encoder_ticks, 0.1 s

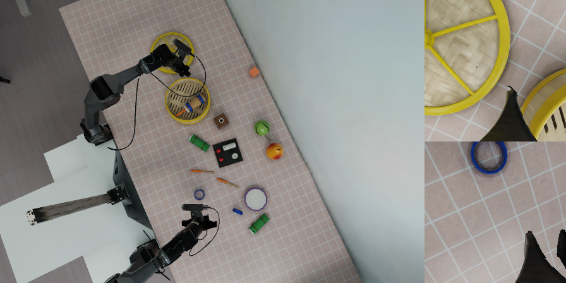R joints 9 82 -50 -1 46 -58, 297 -252 110, 30 4 -95, 89 -38 26, 24. L joints 11 121 -107 3 65 -16, 476 402 105, 22 10 -97, 43 -90 1, 48. Camera 407 -88 1199, 5 11 -99, 91 -42 0
2145,2981,1475,2032,2566,1393,24,2177,3430,835,2081,2793,1871,48

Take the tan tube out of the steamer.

2109,2851,1573,2061,2520,1510,24,2064,3381,892,2093,2788,1832,54
